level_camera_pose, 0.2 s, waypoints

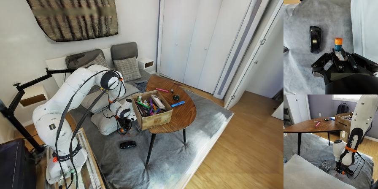R -157 944 735, -16 98 -9, -51 0 86, 28. Camera 575, 0 58 82, 100 0 0
R461736434484598491449500586028

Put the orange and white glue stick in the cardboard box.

R453708434490599486437504577000
